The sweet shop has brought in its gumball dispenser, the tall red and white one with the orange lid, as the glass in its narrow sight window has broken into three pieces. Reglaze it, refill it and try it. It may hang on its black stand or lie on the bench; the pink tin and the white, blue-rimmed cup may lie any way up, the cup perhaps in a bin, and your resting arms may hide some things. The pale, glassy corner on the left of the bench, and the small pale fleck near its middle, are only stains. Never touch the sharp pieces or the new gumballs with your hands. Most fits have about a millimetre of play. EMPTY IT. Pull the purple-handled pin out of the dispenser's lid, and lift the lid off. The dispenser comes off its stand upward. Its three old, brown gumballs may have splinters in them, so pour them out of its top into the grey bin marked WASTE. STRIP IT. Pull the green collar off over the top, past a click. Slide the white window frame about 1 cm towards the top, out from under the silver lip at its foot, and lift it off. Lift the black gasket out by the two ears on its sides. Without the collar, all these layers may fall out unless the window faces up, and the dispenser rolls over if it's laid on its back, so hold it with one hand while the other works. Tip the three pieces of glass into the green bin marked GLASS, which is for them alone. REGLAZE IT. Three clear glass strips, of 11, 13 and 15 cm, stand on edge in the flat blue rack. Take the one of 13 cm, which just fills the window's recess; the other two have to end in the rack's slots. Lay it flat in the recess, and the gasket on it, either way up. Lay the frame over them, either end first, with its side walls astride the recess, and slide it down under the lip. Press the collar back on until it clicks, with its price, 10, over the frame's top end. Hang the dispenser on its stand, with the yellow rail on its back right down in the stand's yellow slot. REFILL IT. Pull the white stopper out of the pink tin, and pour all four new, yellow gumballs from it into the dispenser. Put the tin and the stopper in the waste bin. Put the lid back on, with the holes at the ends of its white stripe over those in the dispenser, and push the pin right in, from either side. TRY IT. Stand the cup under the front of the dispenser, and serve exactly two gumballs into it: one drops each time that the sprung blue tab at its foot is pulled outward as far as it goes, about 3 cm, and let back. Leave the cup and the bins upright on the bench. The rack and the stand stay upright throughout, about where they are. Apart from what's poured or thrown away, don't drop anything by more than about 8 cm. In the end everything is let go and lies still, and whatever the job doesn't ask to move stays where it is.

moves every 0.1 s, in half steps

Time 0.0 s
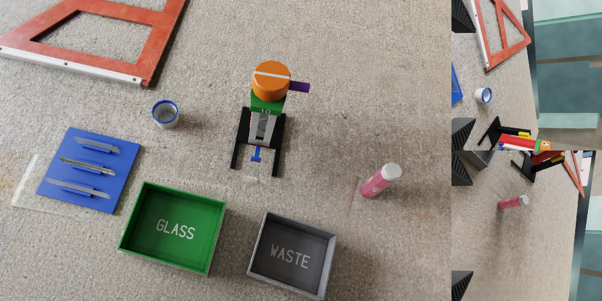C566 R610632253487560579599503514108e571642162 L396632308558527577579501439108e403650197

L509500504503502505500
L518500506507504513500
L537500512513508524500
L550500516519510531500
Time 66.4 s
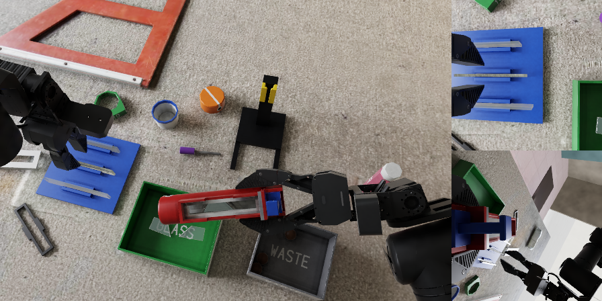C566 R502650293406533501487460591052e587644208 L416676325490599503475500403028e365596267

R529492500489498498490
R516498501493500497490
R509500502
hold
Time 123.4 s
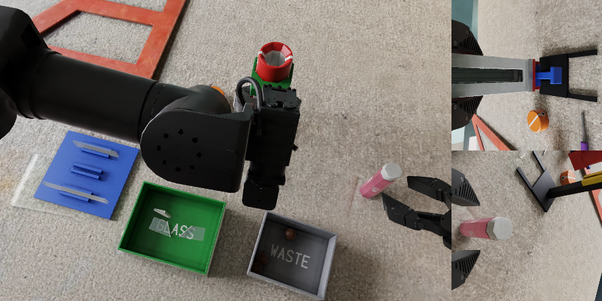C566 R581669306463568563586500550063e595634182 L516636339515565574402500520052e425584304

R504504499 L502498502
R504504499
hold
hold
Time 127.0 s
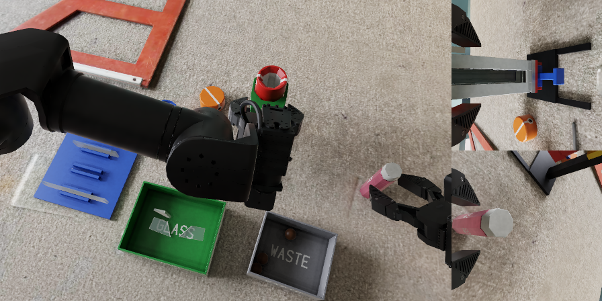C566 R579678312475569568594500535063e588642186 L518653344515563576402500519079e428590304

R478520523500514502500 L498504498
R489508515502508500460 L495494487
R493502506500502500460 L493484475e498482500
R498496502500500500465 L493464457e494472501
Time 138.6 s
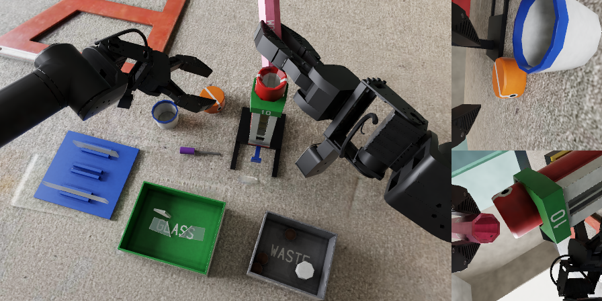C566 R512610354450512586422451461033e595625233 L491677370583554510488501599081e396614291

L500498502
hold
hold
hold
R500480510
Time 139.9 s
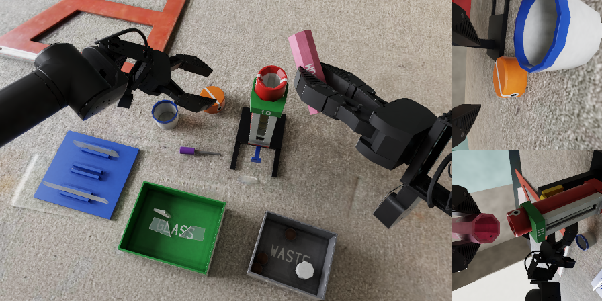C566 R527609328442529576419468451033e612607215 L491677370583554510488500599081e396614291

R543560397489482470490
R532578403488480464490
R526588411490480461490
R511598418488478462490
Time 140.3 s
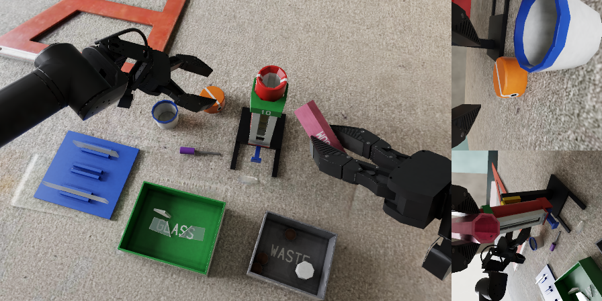C566 R532624308441549565421484440033e617594202 L491677370583554510488500599081e396614291

R504606423487476460490e498506500
R495604429488476462490
R490602435488476462490
R488604435488474462490
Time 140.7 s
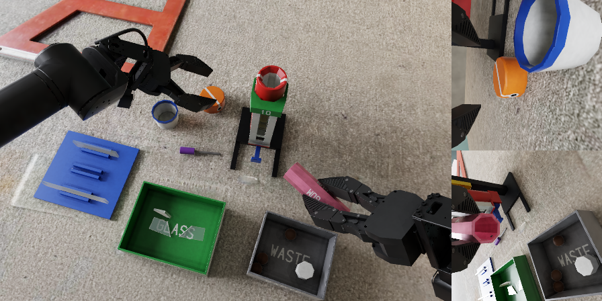C566 R533647294449571549430500428033e616599205 L491677370583554510488500599081e396614291

R486600435490474463490
R487602439490476465490
R488602445491478469490
R489594466494486483490
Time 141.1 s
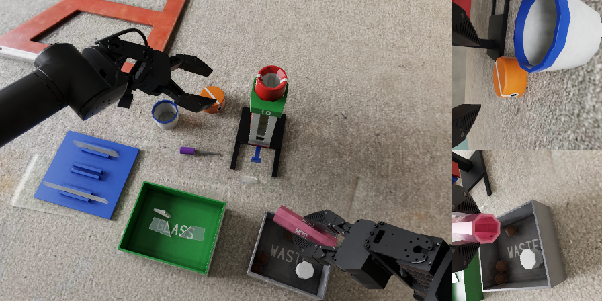C566 R532667284461584539443511419033e612607213 L491677370583554510488500599081e396614291

R491588479494494493490
R495570485e500506492
R496552489e503498493
R506526499
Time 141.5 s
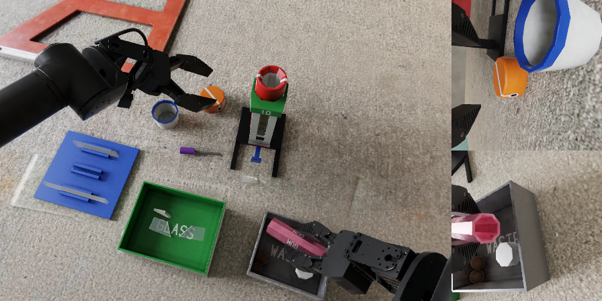C566 R531679282462585536445510417033e612610212 L491677370583554510488500599081e396614291

R504510499
hold
hold
hold
R502502502500500500519 L498518500499500506500
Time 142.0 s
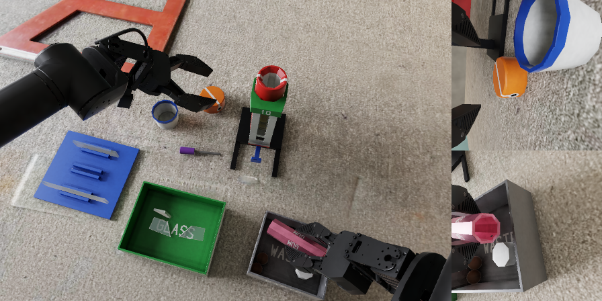C566 R531680282462585536445510417034e612610212 L491677370583555510488500599081e397614291

R500500502500500500519 L496536501500500510500
R500500500500500500516 L496548501499502515500
R502500500500500500507 L494554501497502517500
R502480498 L496542501498500511500
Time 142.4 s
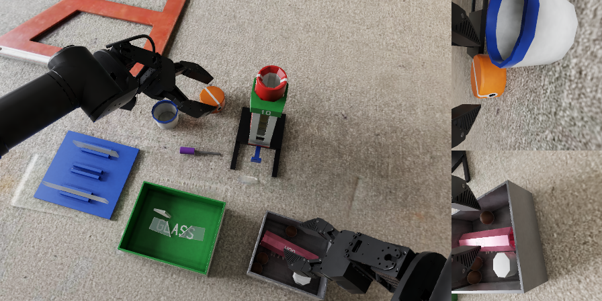C566 R531679281462585535445510417050e612609212 L491686370578562509489500599081e401615293

R502460498 L496530501
R503428503 L496518501498500502466
R501406506 L498510498498500500466
R500408537509494512534e517448494 L500502498500500500473
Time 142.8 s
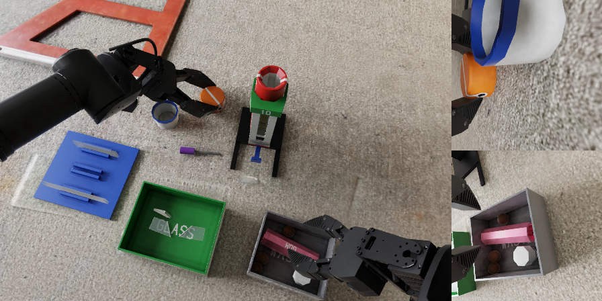C566 R530665281459584535446508416054e613605214 L490689370577563508489500599062e402616293

R499422564514488526534e524442458 L498502500500500500487
R513444579516486535539 L498500500500500500486
R507452591516482548523 L498502500500498500486
R512462596515480550513
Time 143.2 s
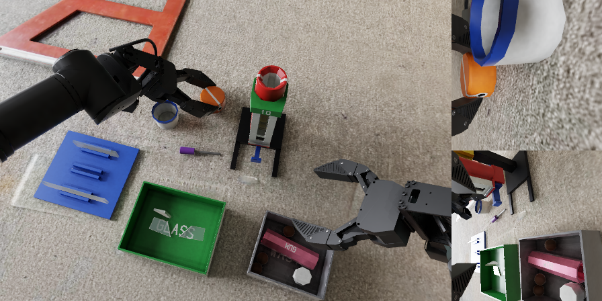C566 R529650299431563537456505410095e615600208 L491689370578563509489500599062e402616293

R512462602513480552505
R506460605514480554500 L496502499
R505458607516482554500 L496502499
R503464598514484548500
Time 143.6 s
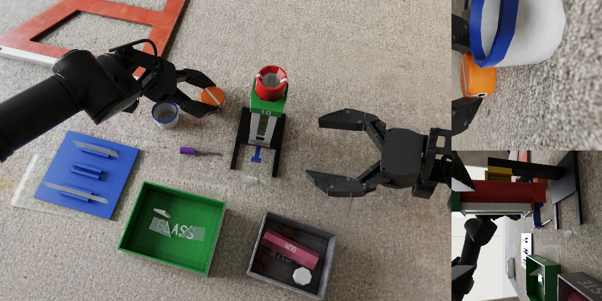C566 R530641318408528528471501404098e608613219 L491689370578563509489500599062e402616293

R502466587513486542500
R501468573511490534500
R501472561508492529500
R501478543507494521500
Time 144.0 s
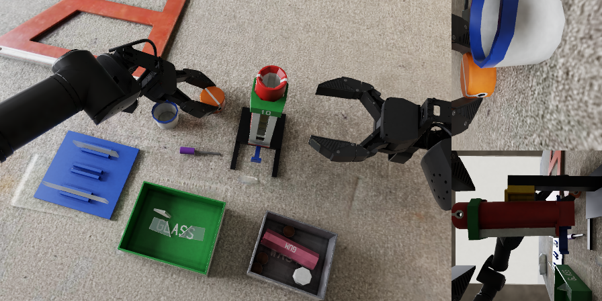C566 R530635331402505521479502402098e597622234 L490689370578563509489500599062e402616293

R501484533505496513500
R501492516502498508500
R500494508
hold
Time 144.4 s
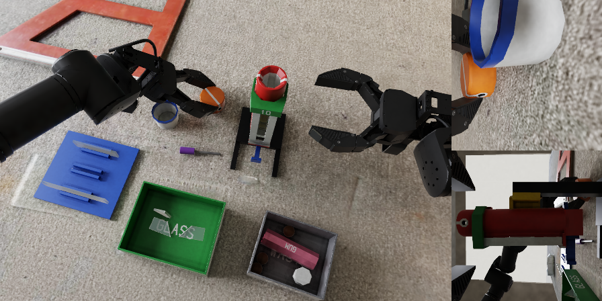C566 R530634334402500520480503402098e593624238 L490689370578563509489500599062e402616293

hold
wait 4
L500478500
L500458500
L510416500502498500490
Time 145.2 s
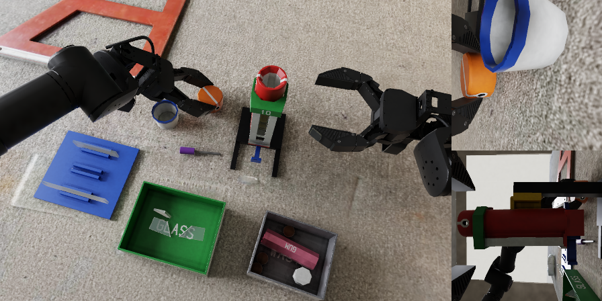C566 R530634334402499520480503402098e593624238 L489685369576564509487501599062e399613293

L520386496503494497490
L528368488505490497490
L528370480503488497490
L531366475503488497490
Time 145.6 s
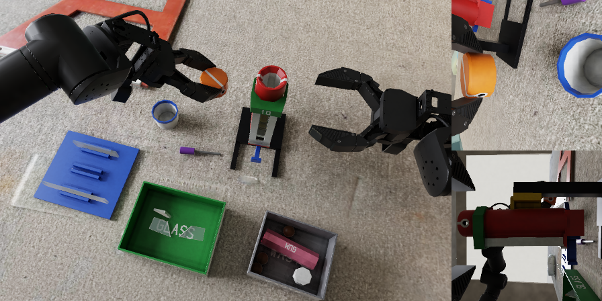C566 R530634334402499520480503402098e593624238 L493662366575564516478501598062e393605292

L530366477503488497490
L530364477503488497490
L528366480505486497490
L528364480505486497490
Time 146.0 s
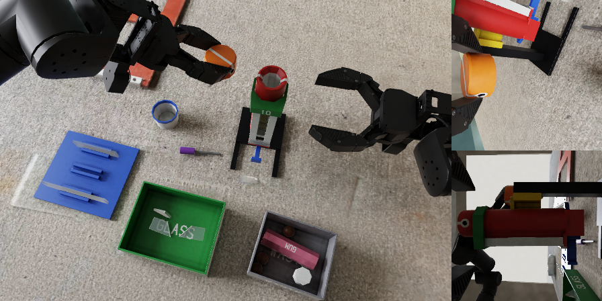C566 R530634334402499520480503402098e593624238 L497638362573563525467501594062e393597294

L530366477503488497490
L528364480506486499490e540468524
L528364480506486499490e546462525
L543386462505476495490
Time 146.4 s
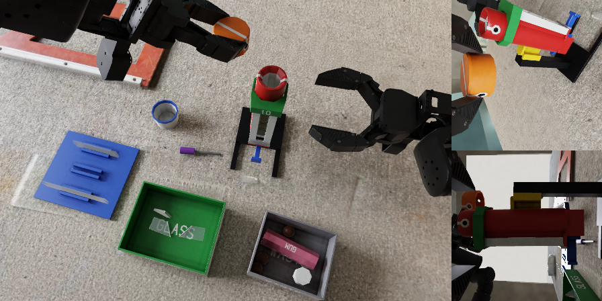C566 R530634334402499520480503402098e593624238 L502615356570563535456499590062e400591298

L553406452505464495490
L563456431502456498490
L571480421502448500490e550500516
L561520421500452502490
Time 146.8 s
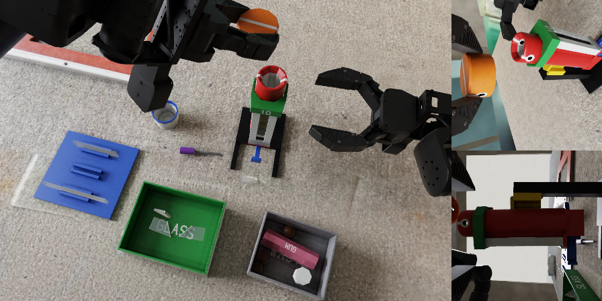C566 R530634334402499520480503402098e593624238 L512606348559559554433499574062e407590301

L550546426498462502490e549534510
L531556453497486503490
L511544483
L502520500
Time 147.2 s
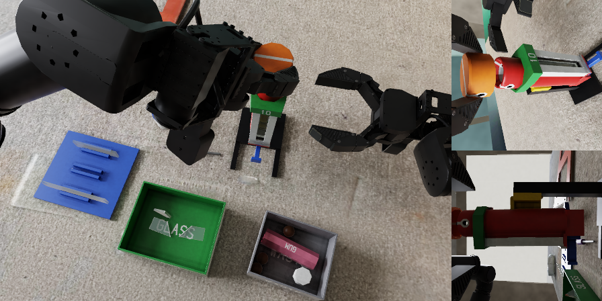C566 R530634334402499520480503402098e593624238 L517615340552561560425498566062e412595302

L503506497
L504498499
L502496500
L502496500
L504496499
L504496499
L502496500
L502496500
L504496499
L504496499
L502496500
L502496500
L506504499
L510512500502500498490
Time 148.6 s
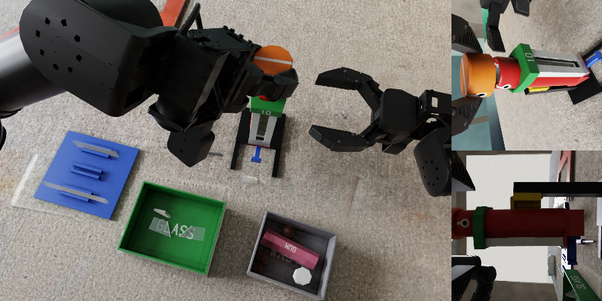C566 R530634334402499520480503402098e593624238 L517616340552561560425498566062e412596302

L510516498
L507516496
L503514497
L503516497
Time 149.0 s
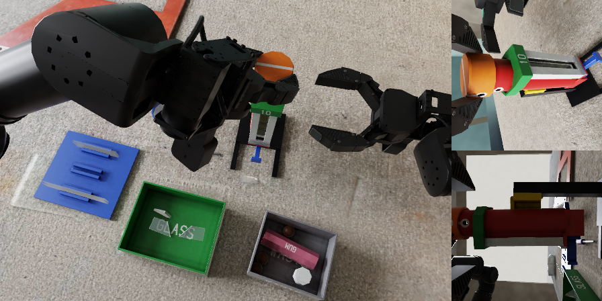C566 R530634334402499520480503402098e593624238 L518620340552561560425498566062e412599301

L502524500
L502532500
L502528500
L502520500
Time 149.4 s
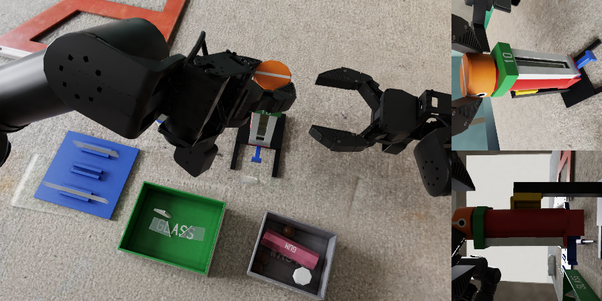C566 R530634334402499520480503402098e593624238 L518625340552561560425498566062e411601300

L504508499
hold
hold
hold
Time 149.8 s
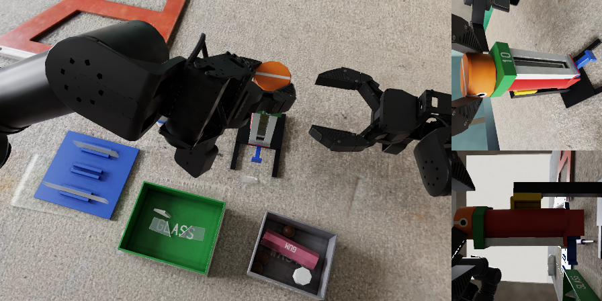C566 R530634334402499520480503402098e593624238 L518626340552560560425498566062e411602300

L502500500500500500518
L502500500500500500518
L502500500500500500515
L502498500500500500506
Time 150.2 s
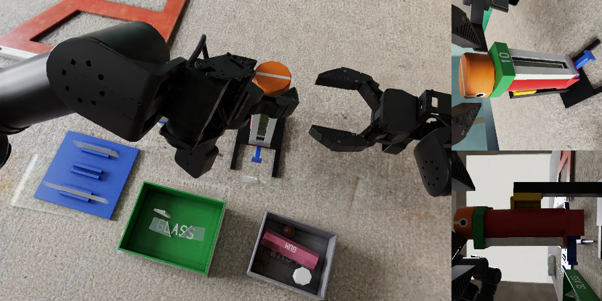C566 R530634334402499520480503402098e593624238 L518626340552561560425498566078e411602300

L496476493
L491456488
L481434486497494495500
L472424484490488492500
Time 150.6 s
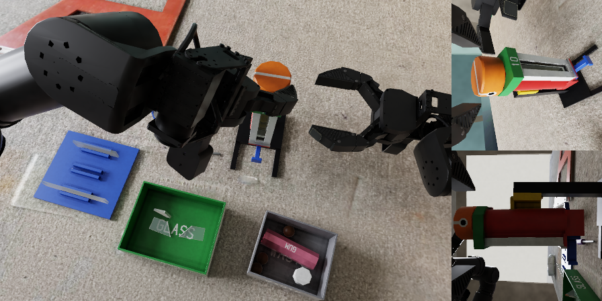C566 R530634334402499520480503402098e593624238 L515619337551563559423502564078e410599301

R484502503 L470450492477476487500
R467502507 L469482500466466483500
R451502509 L464506504457458481488
R444502508e490498512 L460508504453452479488
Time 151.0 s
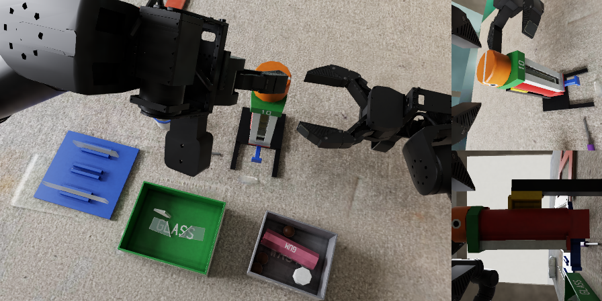C566 R523634336402499520480503402098e591624240 L508616336544572553411526539073e407599300

R444504508e490498512 L460508503451452480483
R444504508 L461508500451454480489
R453502508 L460508503452452478486e466504487
R462502506 L460508503452452478490e462498486
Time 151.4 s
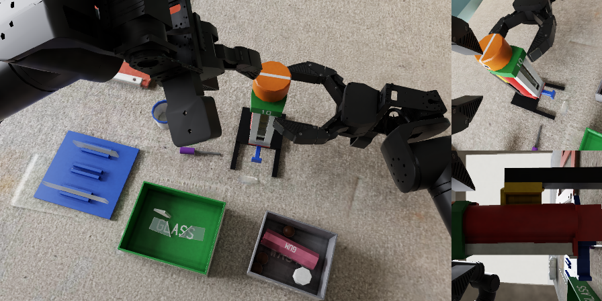C566 R514634338402499520480503402098e589625242 L500619336540583539411546493057e402603297

R480502502500500498468 L458508503453452479486
R492502500500500498468 L461508500451454480490
R498500498500500498473 L461516500451454480488
R500502500500500498488 L460522503453452479492e461502480
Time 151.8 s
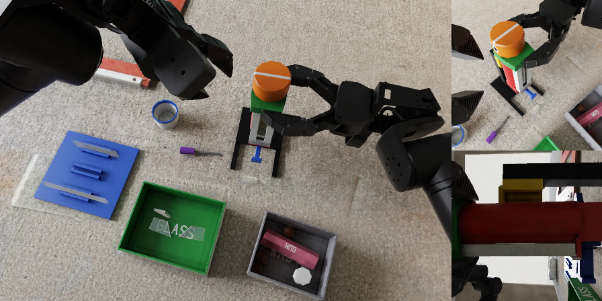C566 R512634338402499520480502402076e588625243 L492622336542588521428547448043e396605294

R502502500502500500491 L459544501451452480495e453506473
R502502500502500500491 L457560501453452481500
R500504500500500498491 L463586498455456481500
R500504498 L465598499457460483500
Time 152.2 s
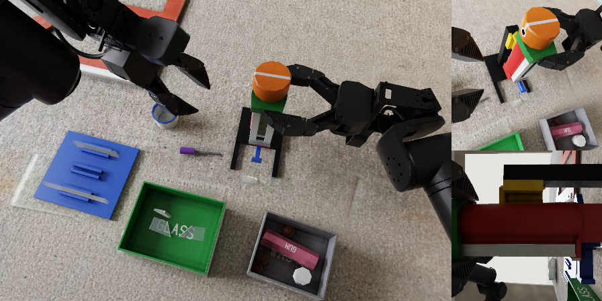C566 R512634338402500520480503402076e588625243 L484636336550586507457532416040e388610287

L469612498462466486500
L472618502466470487500
L475622499469472488500
L476622501471472490500
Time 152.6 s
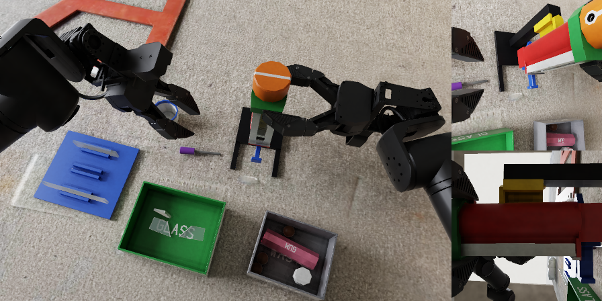C566 R512634338402500520480503402076e588624243 L479660336558582498478513403040e384620279

L480606500476476491500
L482592500480480492500e505548466
L488564501486486493500e509538476
L492544500489490494500
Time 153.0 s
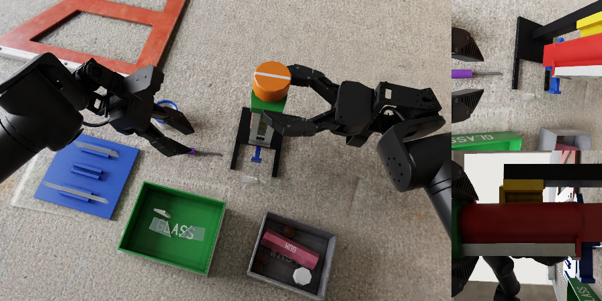C566 R512634338402500520480503402076e588624243 L476678335562579495491501400040e384628273

L497516505495494497500
L501502504
L501494504
L501494504
L503494503
L503494503
L501496504
L500496502
L502494502
L503494503
L501494504
L501496504
L501494504
L499510506
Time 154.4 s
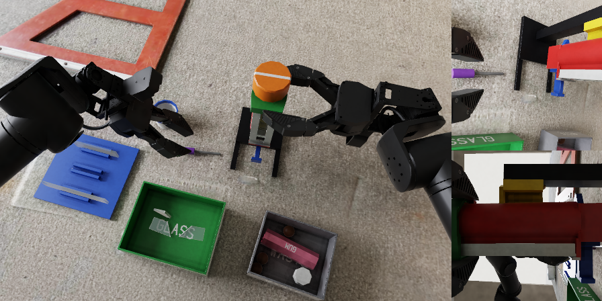C566 R512634338402500520480503402076e588624243 L476679335562578495492500400040e384629272

L500524508
L499538506
L499544504
L498536502
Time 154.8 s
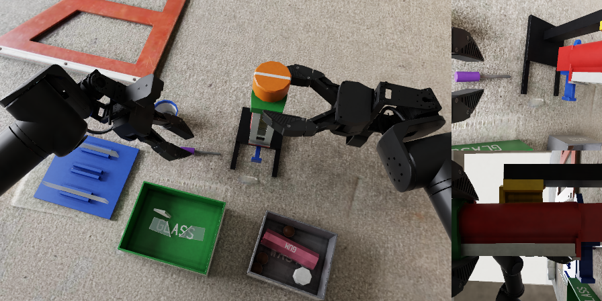C566 R512634338402500520480503402076e588624243 L475687336563578495493500400040e385631272

L498526502
L500510502500500500466
L502504502500500500466
L502498502502500500474
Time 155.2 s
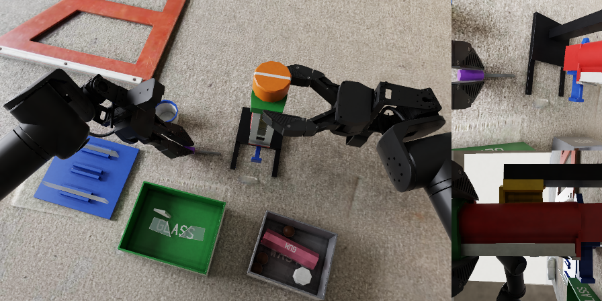C566 R512634338402500520480503402076e588624243 L475689336562578495493500400015e386631272

L502498502502500500491
L502498502500500500491
L500498502500500500491
hold
hold
L501498504
L501498504
L500498502
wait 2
L500476502
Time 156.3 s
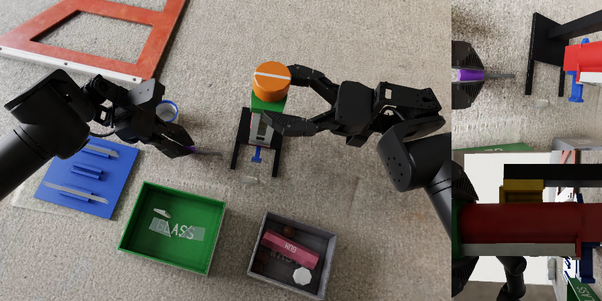C566 R512634338402500520480503402076e588624243 L475689336562578495493500400015e386631272

L500452502
L506412511502502498490
L510384516501504496490
L512368526501506494490
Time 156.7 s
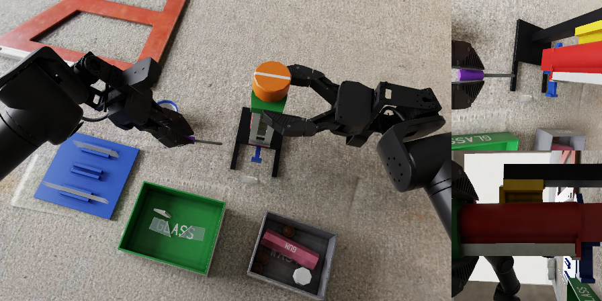C566 R512634338402500520480503402076e588624243 L476672337563577492490498401015e386627276

L513366530499506494490
L513366534499506494490
L517366531498508492490e535466548
L516370529498508492490e537462549
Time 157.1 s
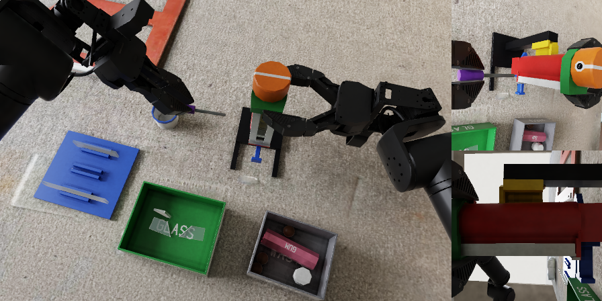C566 R512634338402500520480503402076e588624243 L479647342565574486484496401015e391619285

L515368532498506492490
L522386524499504496490
L534410515499504496490
L540452504
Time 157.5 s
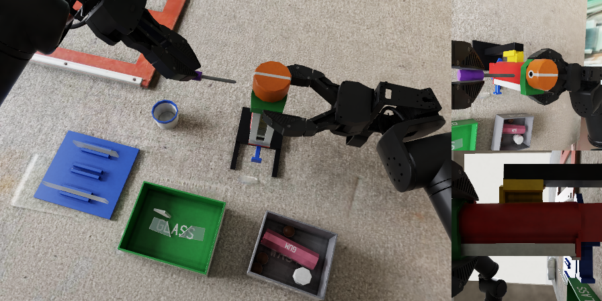C566 R512634338402500520480503402076e588624243 L484627345567572483480495402015e397611292

L539482500e513476514
L523498495e501484506
L504498499
hold
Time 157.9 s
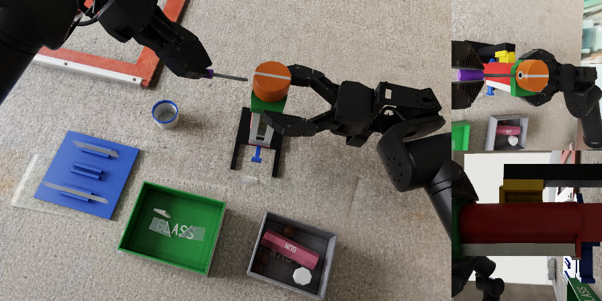C566 R512634338402500520480503402076e588624243 L488626345567572483480495402015e399609294

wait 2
L502492500
L504486499500500502490
L504490499
L504496499
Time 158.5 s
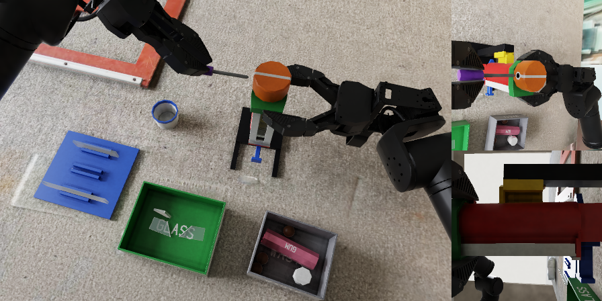C566 R512634338402500520480503402076e588624243 L488624345567572483481495402015e399608295

hold
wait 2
L510500498
L515500495
L515500495
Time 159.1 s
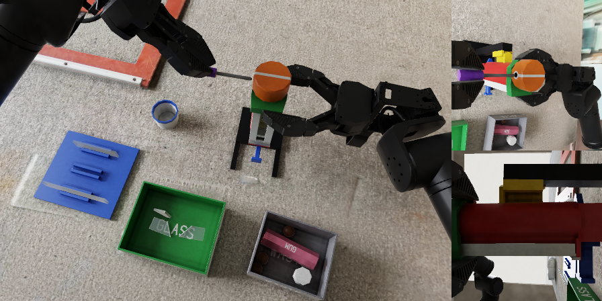C566 R512634338402500520480503402076e588624243 L490625344567572483480495402015e400608295

L514498497
L514498497e497486503
L514498497e495484503
L508498500
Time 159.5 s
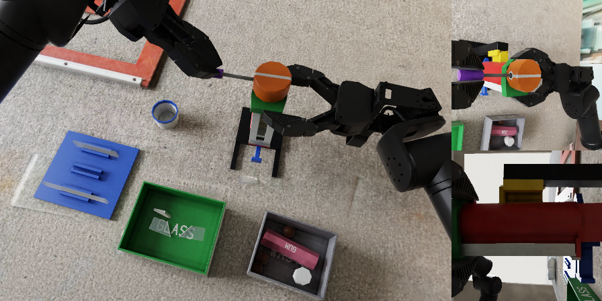C566 R512634338402500520480503402076e588624243 L492624344567573483480495402015e400606296

L512498497
L508498498
hold
hold
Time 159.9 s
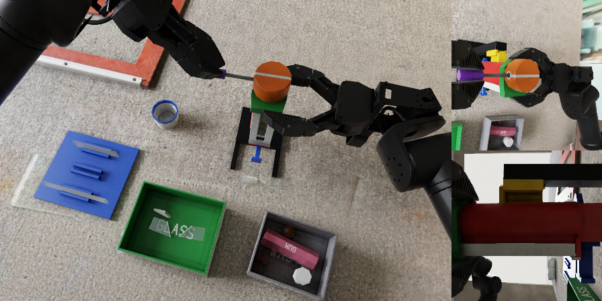C566 R512634338402500520480503402076e588624243 L493624344567573483480495402016e401606296

hold
L516498497
L529498494
L535498492
L533498493502500502490
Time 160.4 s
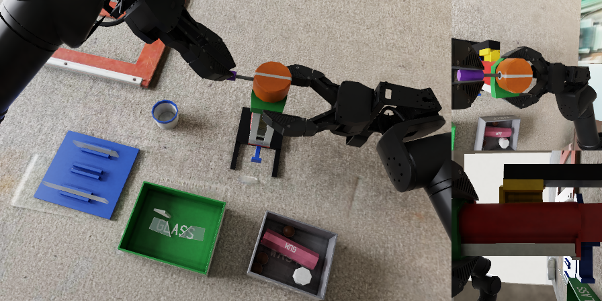C566 R512634338402500520480503402076e588624243 L499624342567573483481495402016e404606297

L525498495
L517498494
L514498497
L516498497
